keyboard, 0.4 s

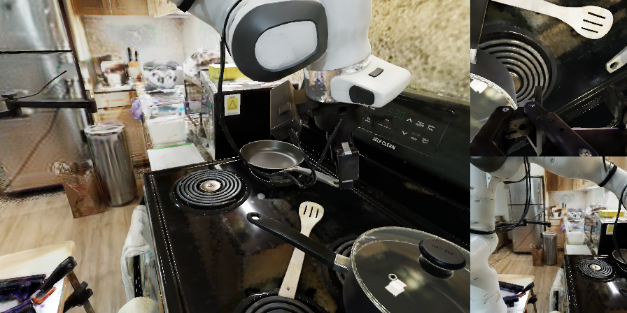R 198 239 421, 28 94 19, 11 -22 97, 68. Camera 477, 0 44 90, 100 0 0

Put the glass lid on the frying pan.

> d14 r11 s43 k3 e2 l2 z8
